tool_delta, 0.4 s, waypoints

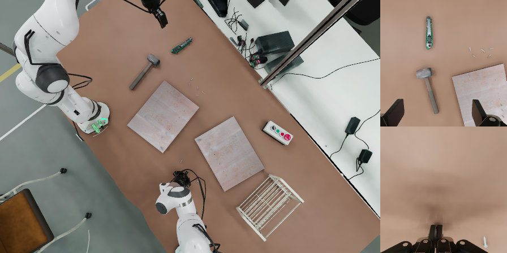R -25 1342 -154, 33 87 38, -75 0 66, 5. L -144 850 569, 5 100 -2, 60 -5 -80, 88. Camera 1357, 0 99 11, 100 0 0

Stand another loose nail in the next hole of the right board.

R477492481497509504495
